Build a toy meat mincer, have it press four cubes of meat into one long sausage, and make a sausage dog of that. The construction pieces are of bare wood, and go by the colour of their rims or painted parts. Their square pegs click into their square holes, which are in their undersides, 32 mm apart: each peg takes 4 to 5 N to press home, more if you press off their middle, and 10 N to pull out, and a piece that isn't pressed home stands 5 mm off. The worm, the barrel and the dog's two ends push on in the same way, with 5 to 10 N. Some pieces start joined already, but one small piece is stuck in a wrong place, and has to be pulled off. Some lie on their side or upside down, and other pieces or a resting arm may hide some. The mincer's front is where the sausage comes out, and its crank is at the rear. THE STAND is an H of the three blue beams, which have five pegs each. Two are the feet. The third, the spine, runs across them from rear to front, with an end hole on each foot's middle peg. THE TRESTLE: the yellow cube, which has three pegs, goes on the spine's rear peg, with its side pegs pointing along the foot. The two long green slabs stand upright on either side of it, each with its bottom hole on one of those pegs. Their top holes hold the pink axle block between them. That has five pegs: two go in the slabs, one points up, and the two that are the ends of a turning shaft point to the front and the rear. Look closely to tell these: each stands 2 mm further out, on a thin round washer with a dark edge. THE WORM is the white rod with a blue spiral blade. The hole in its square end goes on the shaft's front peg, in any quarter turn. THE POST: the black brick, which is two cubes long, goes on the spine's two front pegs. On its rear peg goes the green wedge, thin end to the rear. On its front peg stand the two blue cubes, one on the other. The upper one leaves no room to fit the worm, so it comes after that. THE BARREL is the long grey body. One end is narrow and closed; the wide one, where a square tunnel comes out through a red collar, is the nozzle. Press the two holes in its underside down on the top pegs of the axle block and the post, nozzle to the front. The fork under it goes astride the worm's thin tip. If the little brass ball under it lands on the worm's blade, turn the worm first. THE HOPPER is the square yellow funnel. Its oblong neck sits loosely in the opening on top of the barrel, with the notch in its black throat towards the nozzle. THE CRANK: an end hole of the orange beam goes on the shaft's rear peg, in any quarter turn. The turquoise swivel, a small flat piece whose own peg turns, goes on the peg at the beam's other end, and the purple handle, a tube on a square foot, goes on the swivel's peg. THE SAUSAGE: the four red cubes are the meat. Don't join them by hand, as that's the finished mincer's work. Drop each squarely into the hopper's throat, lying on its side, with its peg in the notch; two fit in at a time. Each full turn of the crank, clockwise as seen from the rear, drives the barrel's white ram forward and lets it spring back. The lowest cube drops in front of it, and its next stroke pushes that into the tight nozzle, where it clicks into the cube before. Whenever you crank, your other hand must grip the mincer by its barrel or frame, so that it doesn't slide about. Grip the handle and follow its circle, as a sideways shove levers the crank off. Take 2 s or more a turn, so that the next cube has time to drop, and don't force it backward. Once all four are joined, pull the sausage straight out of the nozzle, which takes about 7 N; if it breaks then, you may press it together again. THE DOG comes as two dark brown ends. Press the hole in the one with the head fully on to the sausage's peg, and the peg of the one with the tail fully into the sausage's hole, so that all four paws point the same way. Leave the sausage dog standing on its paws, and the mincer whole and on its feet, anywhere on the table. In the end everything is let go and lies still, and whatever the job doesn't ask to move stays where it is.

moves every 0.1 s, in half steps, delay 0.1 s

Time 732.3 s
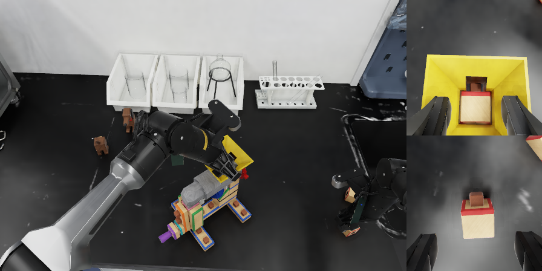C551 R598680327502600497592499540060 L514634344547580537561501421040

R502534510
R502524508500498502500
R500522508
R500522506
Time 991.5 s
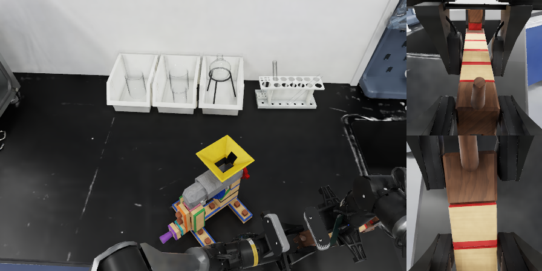C551 R575670316498600509473491596031 L563670312595515527526509404036

R502492500 L498498500500500500520
R504494502504500500490 L498498498
R504492502 L484496495
R504492502 L472494491
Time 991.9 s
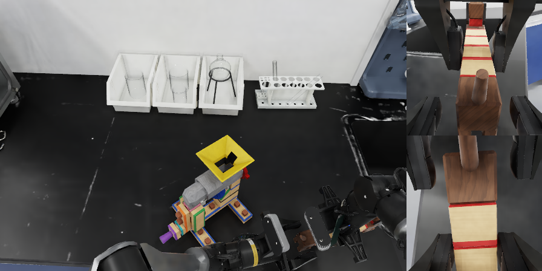C551 R574669316497599510473490596031 L562671312595516527526508404055

R504494504 L453488488
R504494504 L443480485
R505496512 L435478483506502496500
R503498522500498498490 L433478481506502496500
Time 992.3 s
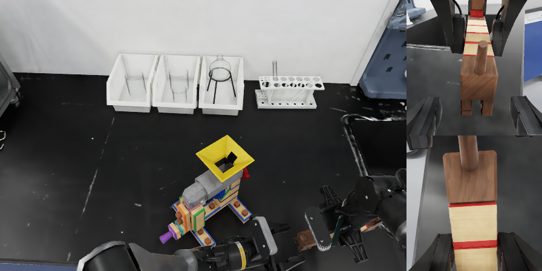C551 R574668316497599510473490596031 L553670310595517527527507404055

R498504548494498496490 L437482481506502498500
R493516568486500497490 L445484483
R497516554488500497490 L465490488
R498520548492502496490 L480494493
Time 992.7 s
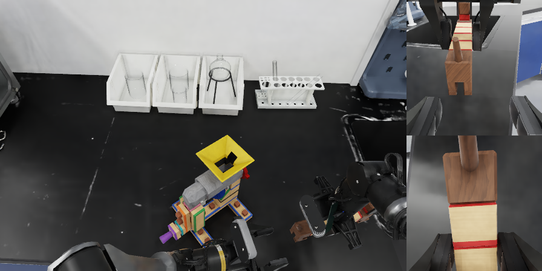C551 R573670325497600505471494596031 L544668307595517527526507404055

R500520542494502496490 L488496495
R500520544 L490498496
R504516538 L492498496
R505510528498502496490 L494500496
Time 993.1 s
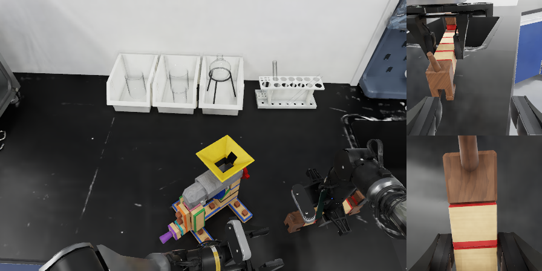C551 R571674331498600502472497596031 L542667307595516527526508404055

R507510520496502496490 L496500498
R507510514 L498502498
R508512508496500496490
R508512506
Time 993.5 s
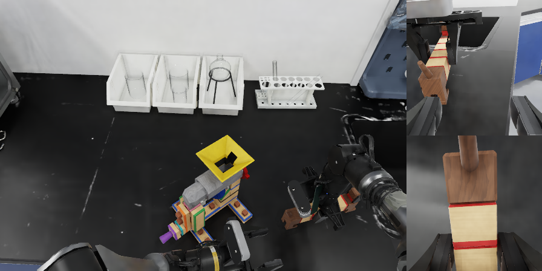C551 R571676333498600499472500596031 L542667307595516527526508404055

R508508506498500496490
R508506504498500496490
R508506504
R510502502
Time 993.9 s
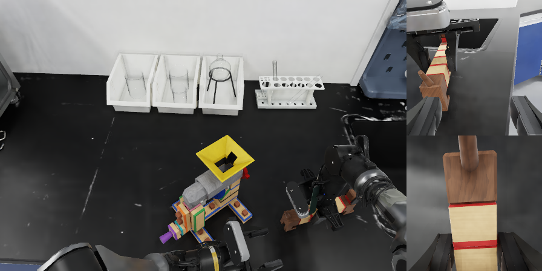C551 R571679333498600497472502596031 L542666306595515527526509404055

R510498502 L500504502
R510496504 L500506502
R510496504 L500506502
R510496504 L500506502
R510496504 L500506502
R510496504 L500506500
R508496502 L500506500
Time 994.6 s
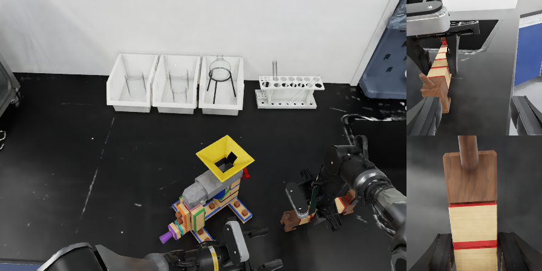C551 R571679333499600497472503596031 L542666306595515527526509404055

R506496502
R504496502
R504498502
R504498502
R502498502
R502496502
R502498502
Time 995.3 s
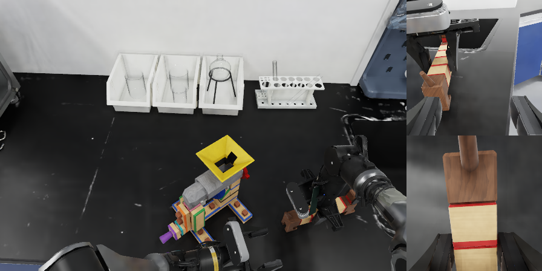C551 R571679333500600497472503596031 L542667306595515527526509404055

R502498502
R504498502
R502498502
R502496502
R504504500498502500490
R504510498
R504510498
R504514498
R504518498498500502490
R502522498498500504490
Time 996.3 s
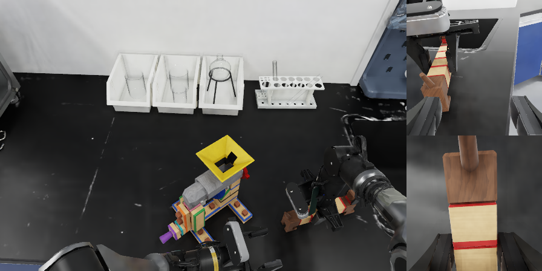C551 R571680333500600497472503596031 L542667306595515527526509404055

R502518498
R500514496
R498512496500500504490
R498510496
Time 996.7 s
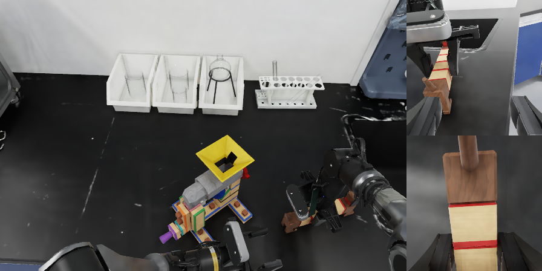C551 R572682333499600497472503596031 L542667306595515527526509404055

R500506496
R498506496
R498506496
R498504496
R498504496
R498504496
R498504496
R498504496
R498504496
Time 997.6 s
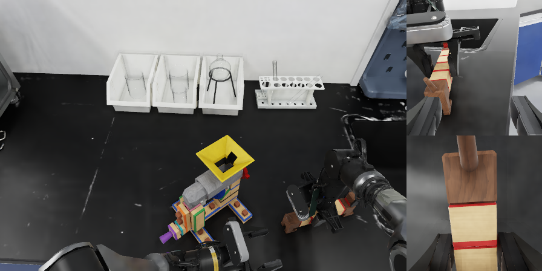C551 R572683333498600497472502596031 L542667306595515527526509404055

R498504496
R498504496
R498502498
R498502498
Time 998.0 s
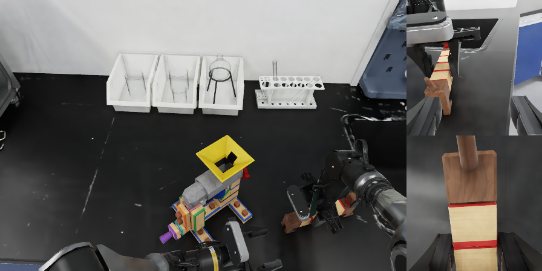C551 R572683333498600498472502596031 L542667306595515527526509404055

R498502498
R498502498500500500526
R498502498500500500526
R498502498498500500521
hold
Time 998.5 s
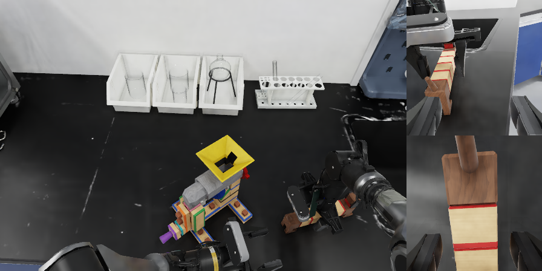C551 R572683333498600497472502596056 L542667306595515527526509404055

hold
hold
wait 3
R498496498
R500494498
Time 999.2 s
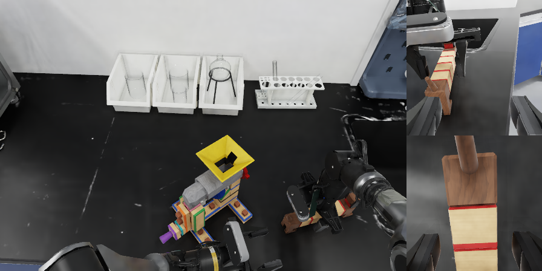C551 R572683333498600497472502596056 L542667306595515527526509404055

R502478500
R502462500
R503440512510500502500
R505426520520502501500
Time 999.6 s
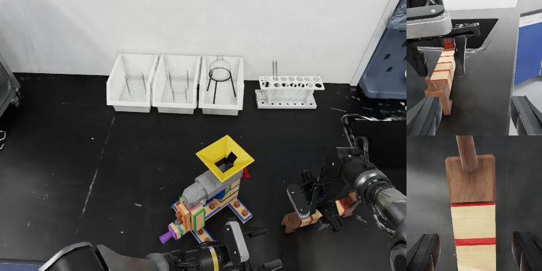C551 R572679333498600497471502596056 L542667306595515527526509404055

R507416518526502501500
R509414512528504501500
R510418506526504501500
R510424506524504501500
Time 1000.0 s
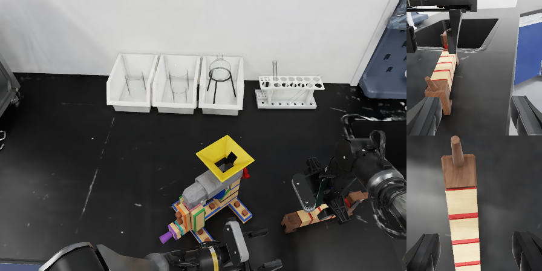C551 R572666336496599510471489595056 L542667306595515527526509404055

R510444504520504501500
R510458506516504499500
R508476508510502500500
R508488508506502500500
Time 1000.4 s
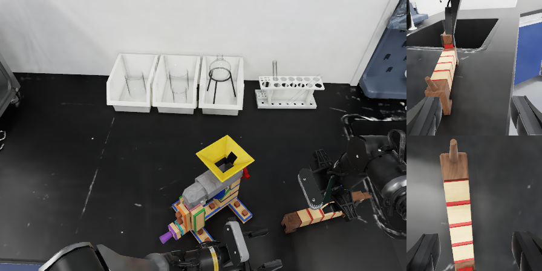C551 R572659335496598517472483594056 L542667306595515527526509404055

R508492508506502500500
R508492510506504500500
R506492510506504500500
R506492510506504500500
R508492510506502500500
R506492510506502500500
R506492510506502500500
R506492510506502500500
R506492510506502500500
R506492510506502500500
R506492510506502500500
R506492510506502500500
R506492508506502500500
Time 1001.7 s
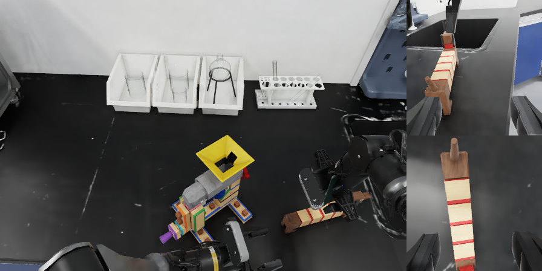C551 R572659335496599517472483595056 L542667306595515527526509404055

R504494506
R502494506
R502498506
R502498506
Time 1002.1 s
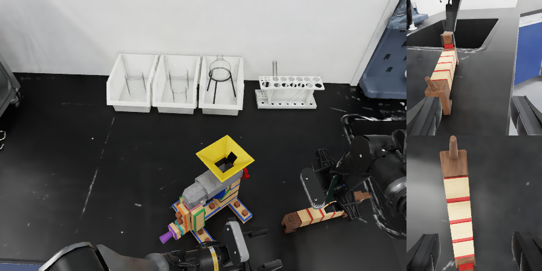C551 R573659335496598517473482595056 L542667306595515527526509404055

R502498506
R500498506
R500498504
R500498506
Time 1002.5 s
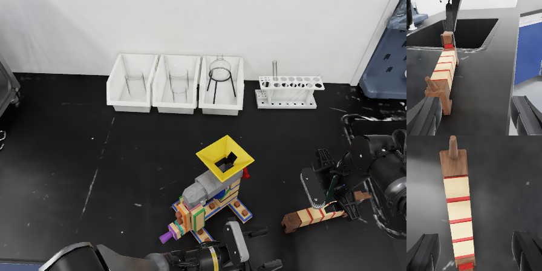C551 R573659335496598517473482595056 L542667306595515527526509404055

done
